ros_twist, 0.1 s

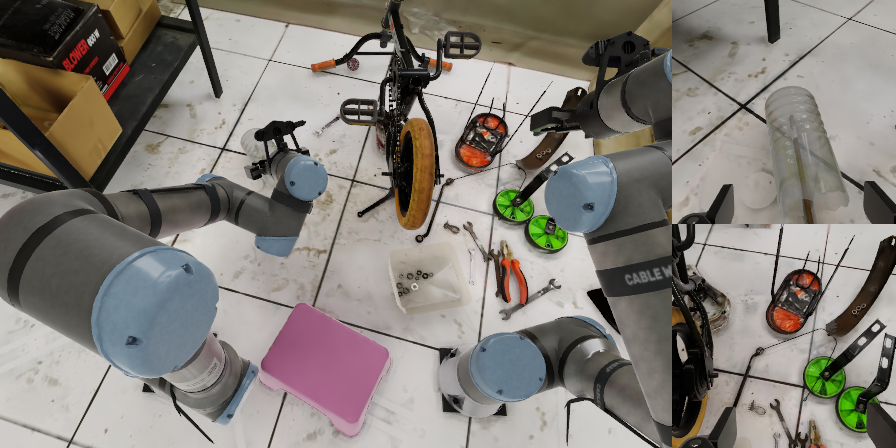R 370 -394 422, 47 -1 -88, -1 -100 1, 87. L 464 164 165, 63 37 -68, 47 -88 -4, 88. Camera -137 -13 978, 47 1 -88, 6 -100 2

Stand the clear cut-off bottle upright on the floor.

right_twist: {linear: {x: 0.000, y: 0.000, z: 0.000}, angular: {x: 0.00, y: 0.00, z: 0.00}}
right_gripper: {position: 0.087}
left_twist: {linear: {x: 0.001, y: -0.137, z: -0.186}, angular: {x: 0.11, y: -0.29, z: 0.23}}
left_gripper: {position: 0.088}
